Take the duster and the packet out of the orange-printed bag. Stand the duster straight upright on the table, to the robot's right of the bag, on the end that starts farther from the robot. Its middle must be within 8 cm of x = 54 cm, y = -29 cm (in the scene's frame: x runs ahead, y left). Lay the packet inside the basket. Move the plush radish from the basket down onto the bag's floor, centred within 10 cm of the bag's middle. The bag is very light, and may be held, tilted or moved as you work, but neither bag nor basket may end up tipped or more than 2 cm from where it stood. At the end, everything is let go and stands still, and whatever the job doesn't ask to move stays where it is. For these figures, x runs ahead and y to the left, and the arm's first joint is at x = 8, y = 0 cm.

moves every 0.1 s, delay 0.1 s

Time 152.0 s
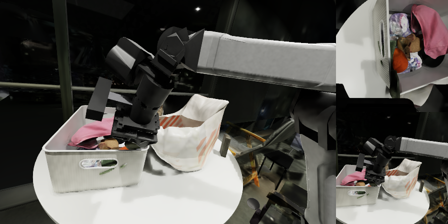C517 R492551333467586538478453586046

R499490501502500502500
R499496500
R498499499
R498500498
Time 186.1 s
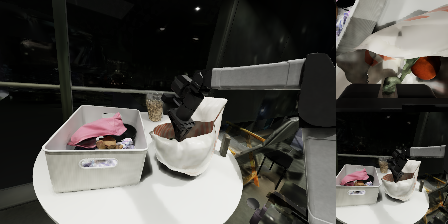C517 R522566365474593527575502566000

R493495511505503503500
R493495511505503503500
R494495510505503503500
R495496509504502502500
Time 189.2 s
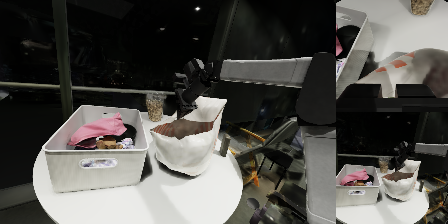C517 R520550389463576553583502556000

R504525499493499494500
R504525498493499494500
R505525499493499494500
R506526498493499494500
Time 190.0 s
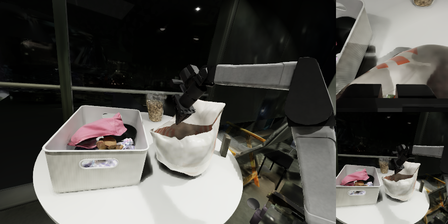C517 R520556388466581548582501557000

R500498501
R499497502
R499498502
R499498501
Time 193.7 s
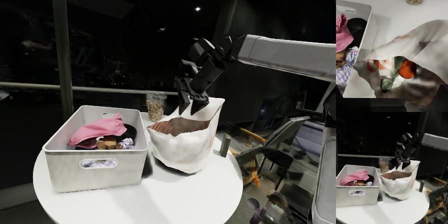C517 R525536369470581551588503548057

R523477466503511499515
R521482471502509498500
R519489482502507498500
R517493490502506498500
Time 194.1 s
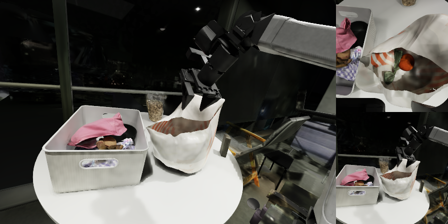C517 R527529359473580554591503542073

R515494495503505499500
R513493496503504499500
R512493496503503499500
R512493496503502499500
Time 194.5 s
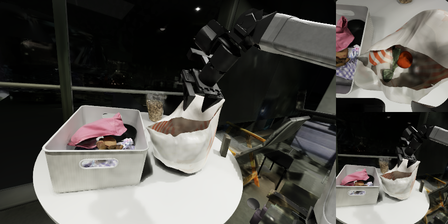C517 R528529358475580554592502539073

R510494496503502500500
R507496498
R502499500
R499502501
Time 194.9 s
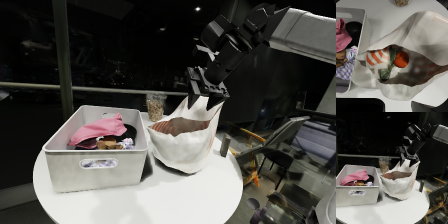C517 R531527357476579557593501538073

R498503501
R498503501
R498502501
R498502502
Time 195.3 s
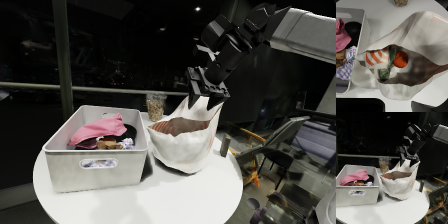C517 R531527357477579557593501537073

R498502502
R498501502
R498501501
R498501501
R498501501
R498501501
R498501501
R498501501
R498501501
R498501501
R498501501
R498501501
R498501501
R498500501
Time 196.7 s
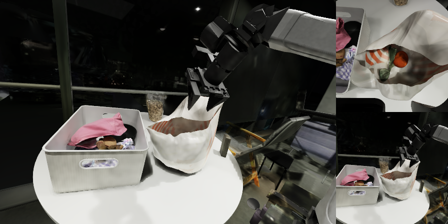C517 R531527357477579557593500537073

done
